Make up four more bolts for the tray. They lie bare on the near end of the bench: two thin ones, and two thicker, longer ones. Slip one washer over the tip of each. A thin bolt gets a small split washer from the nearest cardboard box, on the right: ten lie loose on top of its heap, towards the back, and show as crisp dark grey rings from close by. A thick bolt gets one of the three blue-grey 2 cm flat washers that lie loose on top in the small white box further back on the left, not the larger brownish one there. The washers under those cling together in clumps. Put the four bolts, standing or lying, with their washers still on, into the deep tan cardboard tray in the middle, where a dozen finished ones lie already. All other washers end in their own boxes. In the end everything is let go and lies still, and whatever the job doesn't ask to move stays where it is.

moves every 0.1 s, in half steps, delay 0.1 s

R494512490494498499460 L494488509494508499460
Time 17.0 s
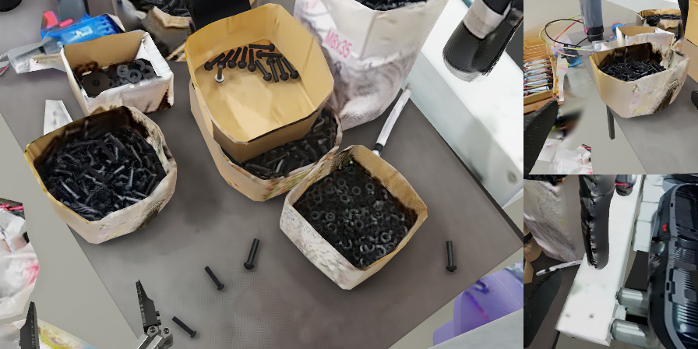C565 R624643367442557558571499571101e674617233 L474684303477529593597498524101e509626151

R488526483488498497460 L488476518488518497460
R478542470482496498460e515440499 L478452532486528499460
R476552463478496497460e518422500 L475444537482532500460
R478562456474496496462 L470436540483532504466
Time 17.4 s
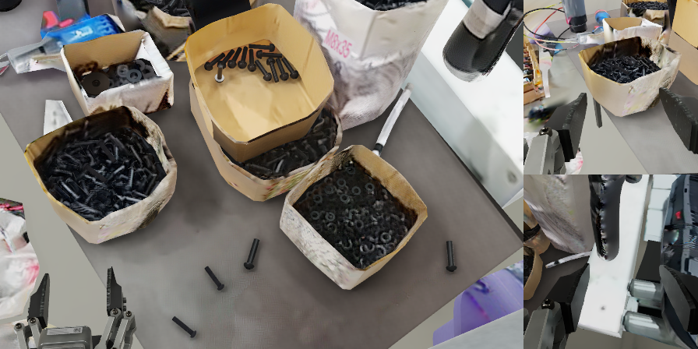C565 R621648363442563552570505571054e675611233 L473681307493541591599495510052e496626151

R473560457474498498474 L470438538484532507479
R480538473484500498488e512446511 L477458527492520506492
R478536472484500498500e513434513 L477460529492520506500
R479552460478500497500 L480462532483526502500e366478555
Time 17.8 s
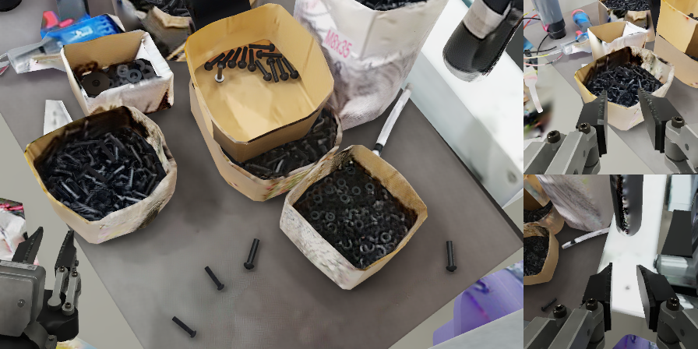C565 R617658356443570542570515570023e677601234 L469672313510551586600496491025e474627157

R480538471484500500500 L472462530490518506500e387466543
R478536472485502501500e508456516 L478472534490520508500
R471546465482504500500e511446523 L482476543485528505500
R477538466484500498500 L476474540492520508500e394432566
